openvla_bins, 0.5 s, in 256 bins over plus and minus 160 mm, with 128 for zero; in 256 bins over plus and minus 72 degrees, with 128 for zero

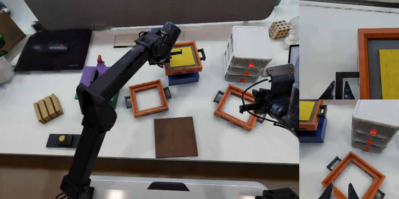R 315 -22 557, -3 -43 90, 99 -16 -4, 18. L 35 -173 802, 1 -11 99, 99 -11 -3, 6. Camera 742, -11 -48 -87

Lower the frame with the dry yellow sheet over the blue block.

128 128 128 128 128 128 56 131 142 154 128 128 128 0
